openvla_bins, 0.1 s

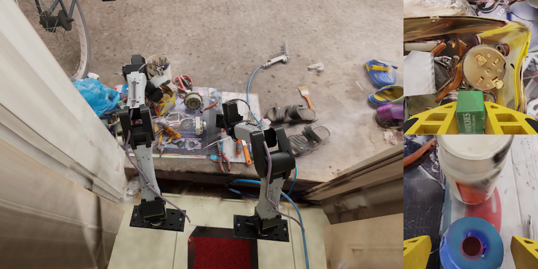R 128 -72 1066, 1 -23 97, 100 5 0, 66. L -212 -185 1057, 23 19 96, 69 67 -30, 18. Camera 924, 2 -50 -87

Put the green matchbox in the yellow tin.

128 129 130 127 128 128 182 128 129 129 127 128 128 0
